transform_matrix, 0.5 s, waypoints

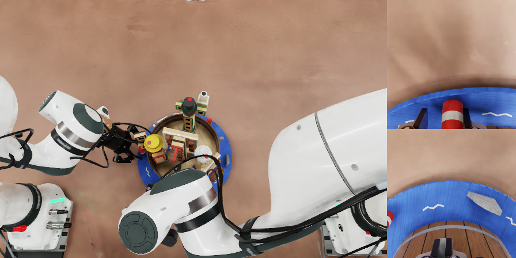R 49 69 117, 25 -6 -97, 29 96 2, 9. L 184 199 37, -18 -52 -84, 94 -33 0, 40. Camera 0 1 849, 32 1 -95, 1 -100 0
right matrix: -0.924 0.287 0.253 0.049 0.282 0.958 -0.059 0.069 -0.259 0.017 -0.966 0.117; gripper: 0.009
left matrix: 0.276 0.944 -0.180 0.184 0.791 -0.329 -0.516 0.199 -0.546 0.000 -0.837 0.037; gripper: 0.040

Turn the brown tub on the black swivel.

right matrix: -0.915 0.332 0.228 0.046 0.322 0.943 -0.079 0.082 -0.241 0.002 -0.970 0.112; gripper: 0.000
left matrix: 0.244 0.956 -0.165 0.170 0.790 -0.294 -0.537 0.192 -0.562 0.000 -0.827 0.043
